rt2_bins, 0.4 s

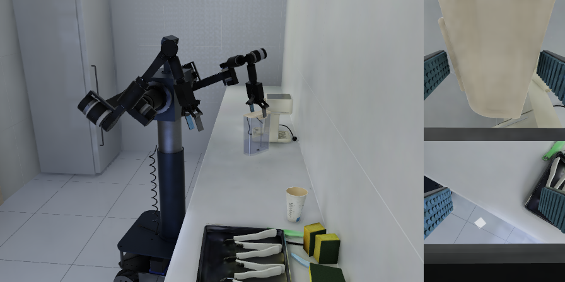R 354 -493 348, 31 -2 -95, 62 -75 22, 84. L 529 199 228, 16 20 -97, -81 59 -1, 84. Base. Camera 781 -1947 852, -23 91 -34, 97 24 0

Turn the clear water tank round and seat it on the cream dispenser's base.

0 128 128 128 128 128 128 0 128 129 125 128 128 128 0 128 128 128
